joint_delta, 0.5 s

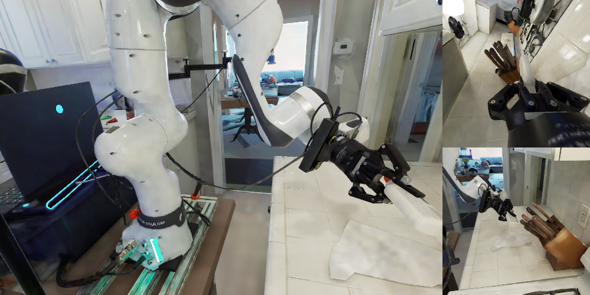R joints -8 6 32 -141 -92 100 40, 532 -34 165, 50 -84 -20, -35 1 -94, 28. Camera 308 -430 417, -26 89 -37, 96 25 -7

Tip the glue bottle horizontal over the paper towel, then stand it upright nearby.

R498507500508499499498473
